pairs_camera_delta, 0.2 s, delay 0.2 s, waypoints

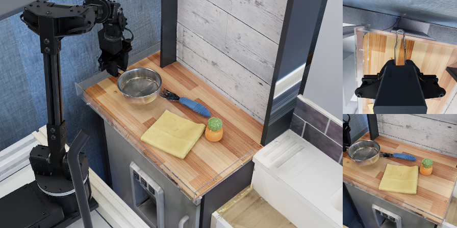R -126 -108 1156, 0 68 73, 63 -57 53, 20. Camera 816, 0 -69 -72

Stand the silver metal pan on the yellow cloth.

position x=+18 y=+13 z=-19 rotation rx=-0.8 ry=+0.1 rz=+0.4 grip=-11
